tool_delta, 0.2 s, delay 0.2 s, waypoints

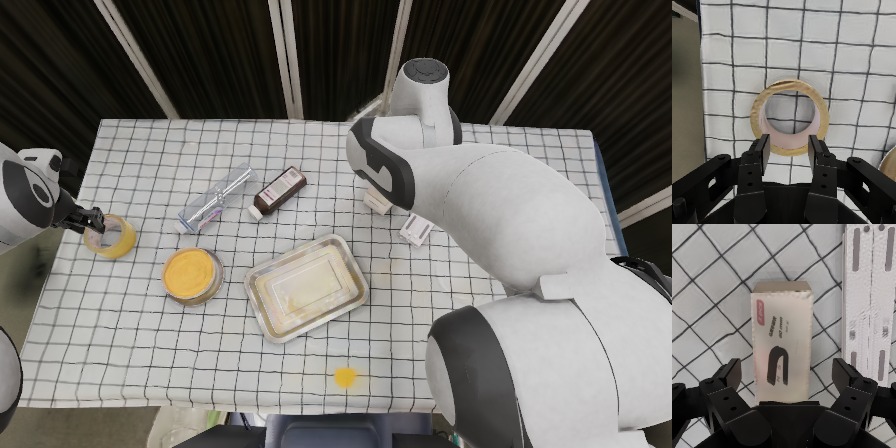R 147 769 424, 1 100 -2, 76 -2 -64, 80. L -529 750 284, -1 100 1, 100 1 1, 36. Camera 863, 1 93 37, 100 -1 0

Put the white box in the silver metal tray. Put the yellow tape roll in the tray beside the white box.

R502495547502501500500 L511455526498499502499
